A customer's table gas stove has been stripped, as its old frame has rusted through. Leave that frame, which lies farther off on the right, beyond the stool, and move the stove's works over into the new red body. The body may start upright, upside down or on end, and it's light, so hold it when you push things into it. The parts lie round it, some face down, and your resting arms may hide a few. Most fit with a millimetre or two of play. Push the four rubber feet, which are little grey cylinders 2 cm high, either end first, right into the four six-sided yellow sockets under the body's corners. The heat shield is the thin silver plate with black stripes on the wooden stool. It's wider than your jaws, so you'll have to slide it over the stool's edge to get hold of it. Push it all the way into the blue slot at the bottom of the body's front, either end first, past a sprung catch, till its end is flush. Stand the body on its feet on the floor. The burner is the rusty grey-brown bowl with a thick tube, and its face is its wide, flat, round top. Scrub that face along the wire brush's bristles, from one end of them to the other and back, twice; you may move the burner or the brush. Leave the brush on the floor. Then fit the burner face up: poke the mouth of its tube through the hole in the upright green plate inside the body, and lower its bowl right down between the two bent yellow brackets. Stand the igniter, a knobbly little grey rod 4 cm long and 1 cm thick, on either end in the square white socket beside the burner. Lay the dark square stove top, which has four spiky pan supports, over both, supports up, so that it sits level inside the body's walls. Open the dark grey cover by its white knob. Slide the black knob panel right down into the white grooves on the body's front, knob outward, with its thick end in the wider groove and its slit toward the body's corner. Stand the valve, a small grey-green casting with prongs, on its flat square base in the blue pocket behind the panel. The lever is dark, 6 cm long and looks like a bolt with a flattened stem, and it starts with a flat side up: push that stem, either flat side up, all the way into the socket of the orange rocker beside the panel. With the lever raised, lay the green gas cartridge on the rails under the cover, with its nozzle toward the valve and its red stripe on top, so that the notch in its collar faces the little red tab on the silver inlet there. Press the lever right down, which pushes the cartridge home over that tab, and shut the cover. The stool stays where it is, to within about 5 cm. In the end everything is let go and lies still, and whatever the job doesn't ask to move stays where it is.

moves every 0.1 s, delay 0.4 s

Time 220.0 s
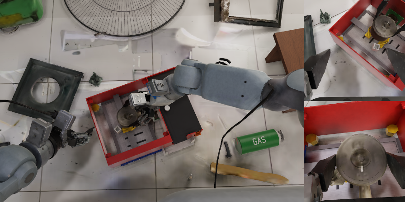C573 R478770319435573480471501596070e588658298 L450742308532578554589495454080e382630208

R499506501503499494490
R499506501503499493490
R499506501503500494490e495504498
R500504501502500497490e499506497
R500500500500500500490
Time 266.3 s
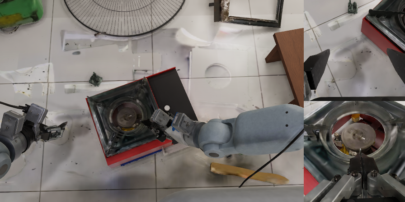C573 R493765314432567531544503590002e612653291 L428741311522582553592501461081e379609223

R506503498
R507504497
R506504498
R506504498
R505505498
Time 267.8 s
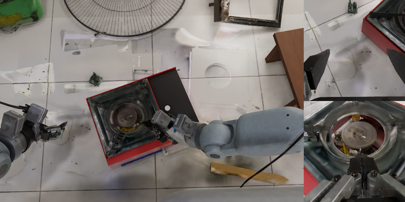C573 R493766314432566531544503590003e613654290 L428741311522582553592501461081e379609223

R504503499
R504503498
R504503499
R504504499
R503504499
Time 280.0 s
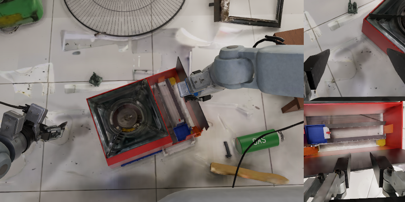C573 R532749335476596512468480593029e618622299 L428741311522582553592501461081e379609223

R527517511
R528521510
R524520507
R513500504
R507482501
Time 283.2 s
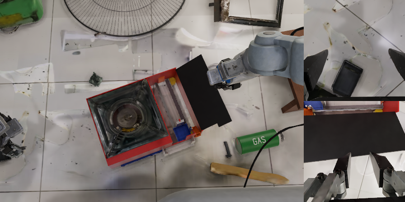C573 R552746342477597513468480593029e628616292 L392761299504596526562518424086e380625215

L471515492495509509500
L474513492496507507500
L476513492495507507500
L473514492495508508500
L477514492496507507500
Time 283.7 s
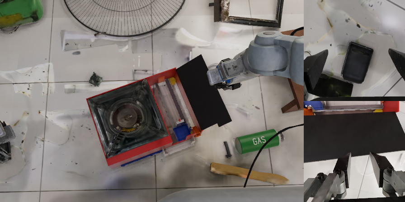C573 R552746342477597513468480593029e628616292 L378768295494598518547519414086e381632215

L486508494497504504500
L489506496498503503500
L488506497498504503500
L488507495497504503500
L490505496498503503500
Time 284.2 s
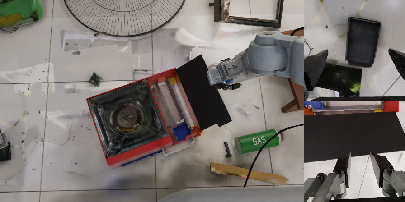C573 R552746342477597513468480593029e628616292 L366775291483598512533517407086e383638216

L492504497499502502500
L494504498499502502500
L493504498499502502500
L494504498499502502500
L493504497498502502500
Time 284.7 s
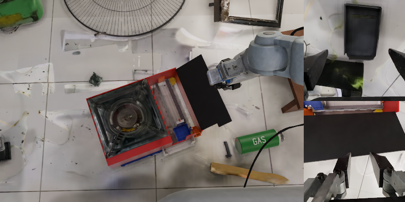C573 R552746342477597513468480593029e628616292 L361777289479597510526515405086e383641217

L497502499
hold
hold
hold
hold
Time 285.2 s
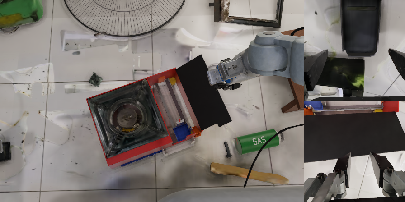C573 R552746342477597513468480593029e628616292 L358779288476597508523514404086e384643218

L497511498499500501500
L495519497498500502500
L496520496497499502500
L495515499
L494512501
L496510500
L496508501
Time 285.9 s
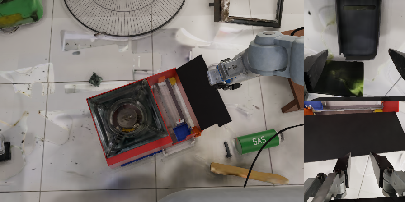C573 R552746342477597513468480593029e628616292 L357784287474596506522512403086e386647219

L497507501
L497508501
L497508501
L498507501
L498503501501500500460
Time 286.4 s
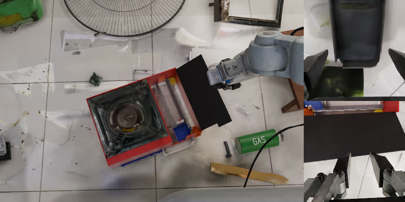C573 R552746342477597513468480593029e628616292 L355789287473596505523511403086e388652221

L499501501501500500460
L499500500500500500460
L500500499500500500460
L500500500500500500460
L500500500500500500460
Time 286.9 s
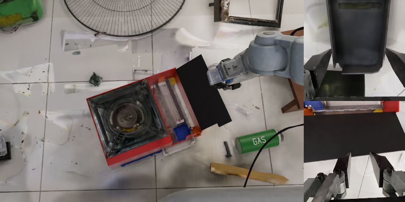C573 R552746342477597513468480593029e628616292 L354792288473596506522512403073e390655222

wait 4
R490495495501494501500 L502485500
R480490491502489502500 L504470501499499499490
R478489490501489502500 L502468503
R478489490502489502500 L515476506499497497490
R477488490502488503500 L530483503496495494490
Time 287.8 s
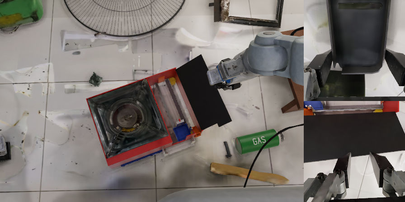C573 R552746342477596513467480592029e628616292 L354791287474596505523512403069e389654221

R475487488502487503500 L532482508496495493490
R476487489503488503500 L531483511497494493490
R476487488502488503500e498500502 L532485511496493493490
R475487488502487503500e497501502 L535487510495494493490
R483492494502492502500 L523492509498497495490
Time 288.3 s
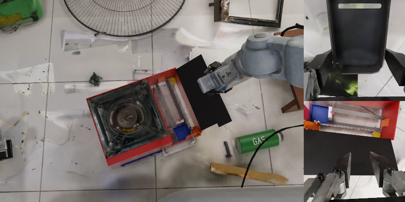C573 R541740337470595510450475583029e626614293 L362780287479598499529505404069e386647221

R483493492501492502500 L522493508498496495490
R480490491502490502500 L529491505496494494490
R474486489503487503500 L536488510496493492490
R484490494502492502500 L522492508498496495490
R484491494501492502500 L521492508498495495490
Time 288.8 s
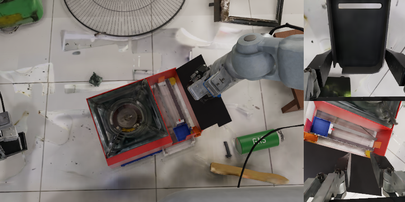C573 R531735332465593507437470572029e625613295 L376774290490599490538494408069e386648224

R480489492502490502500 L529490505496494493490
R475486491503488503500 L536489509495493492490
R484491494502492502500e497502502 L521493507497496496490
R484491494502492502500e496503503 L522493507498496495490
R479490491502490502500 L528491504496494494490
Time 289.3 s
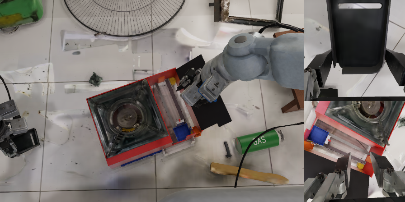C573 R522731327460592504427466559029e622612297 L390770292503598482546483413069e388651227

R474487488502487503500 L536489508495493492490
R484491494501492502500 L522493506497496495490e499496513
R485491495502493502500 L520493506497496495490e498493513
R481489492502490502500 L523490504495494495490
R474486490503487503500 L533488507495493493490
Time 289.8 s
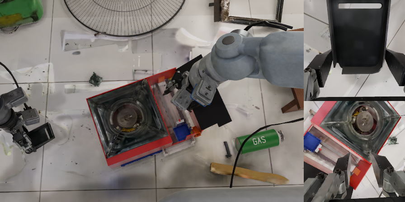C573 R512726323457590499419461544029e618611299 L405766294515596476552472419069e390654231

R484491496502492502500e494502504 L522494505497496495490
R495496500e500504500 L521494505497496495490e499495511
L528491505496493494490e499493514
L531489506495493494490
L517493504497496496490
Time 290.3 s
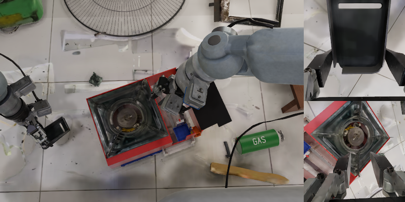C573 R502721318454588494414457528029e614610302 L419761297528592471555460427069e391655237

L522493505497496495490
L528491505495494494490e497483520
L537489507495493492490e493464535
L512495502497497498490
L509496501496497499490
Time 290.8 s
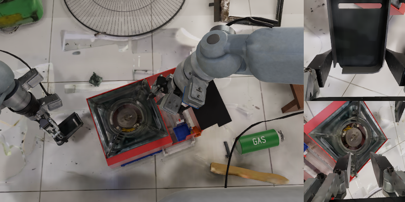C573 R502721318453588494414457528029e614611302 L431757299539586468557450435069e392653243

L524491505495494495490
L531489507495494493490
L517495503497497497490
L518496503497496497490e503491514
L527491505496494494490
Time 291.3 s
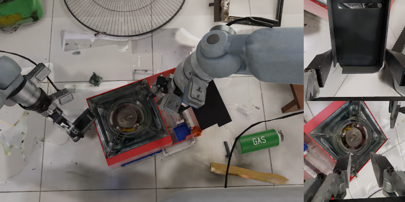C573 R502721318453588494414457528029e614611302 L446753301552578467557439445069e390644253

L533490506495494493490
L519495503497497496490
L518495503497497497490
L527492506495494494490e506496513
L535490506495494493490
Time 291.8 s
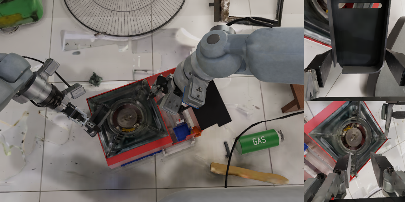C573 R502721318453588494414457528029e614611302 L460748304564569467554429456069e392640261

L518495503497497496490
L519494503497496496490
L528491506495494494490e506499511
L532490504495494493490e508500512
L520495502497497496490
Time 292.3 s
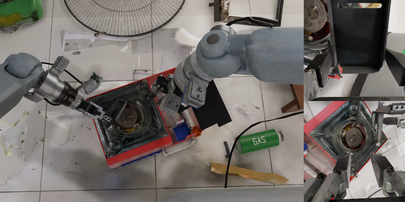C573 R502721318453588494414457528029e614611302 L473744306573560468550421466069e395639267

L515497502498497497490
L518495504498497496490
L517495502497497496490e506496510
L514495502498497497490e506492513
L508499501499498499490
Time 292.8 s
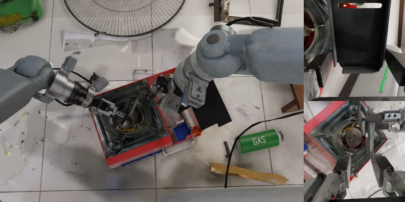C573 R502721318453588494414457528029e614611302 L485740308581551471545414475069e398639271

L507498500
L509498500499499499490
L509497501498499498490e507492512
L509497501e508490515
L505499501499499499490
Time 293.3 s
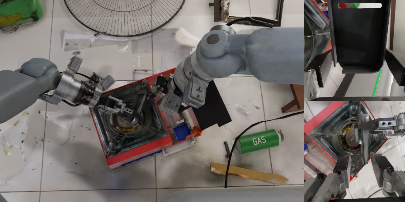C573 R502721318453588494414457528029e614611302 L492738310585546474542411480069e400638274

L502499501
Le502497503
Le502497504
hold
hold
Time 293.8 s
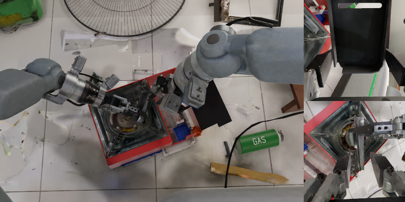C573 R502721318453588494414457528029e614611302 L495737310587543475540410483069e402636277

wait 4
R495509500500501502500
R491516499500502503500
R492517497499501503500
R494514497
R495512499
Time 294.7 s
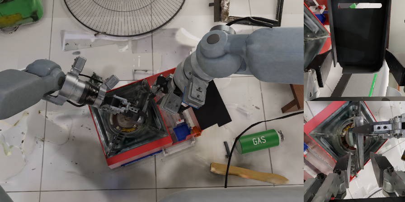C573 R501721318453588494415456528029e614612302 L495737310587543475540410484069e402635278

R495510499
R496509499
R497508500
R497508499
R497508499
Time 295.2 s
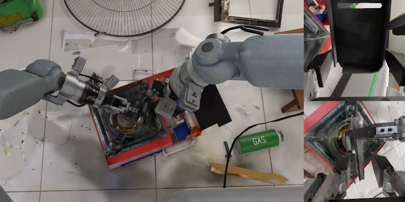C573 R498727318450586494416453529029e611617303 L495737310587543475540410484069e402635278

R497506499
R499504499500501499471
R500502500500501500471
R499500499500500500480
R498499499500500501484
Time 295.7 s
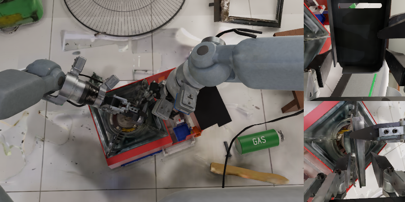C573 R496731318450586494416453529029e609619304 L495737310587543475540410484069e402635278

R498499499500500500484e501504499
R498499499500500500484
R497499499
R498499499
R498499499
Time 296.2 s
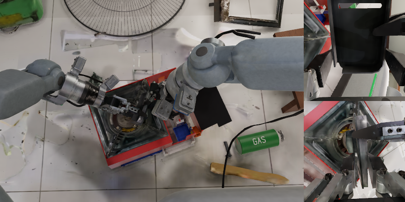C573 R496732318451587495416454529017e609619304 L495737310587543475540410483069e402635278

R498499499
R498499499
R498499499
R498499499
R498499499
R498499499500499501514
R498499499500499501514
R498499499500500501512
hold
R502502498
R502502498
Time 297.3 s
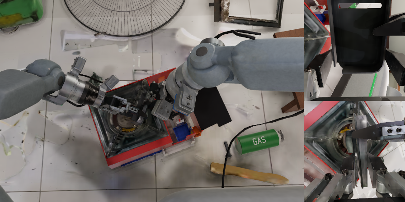C573 R496732318451587495416454529021e609620304 L495737310587543475540410484069e402635278

R502502498
R508491499
R514480500
R517472503 L498503500
R516471504 L498503500
R509482503 L498503500
R503493502 L498503499
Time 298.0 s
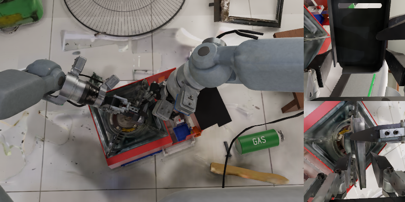C573 R497729317450586494417453530029e611619303 L496736310587542475539409484069e403635278

L498503499
L498502499
R502500501 L498503499
R502500501 L498503499
L498503499
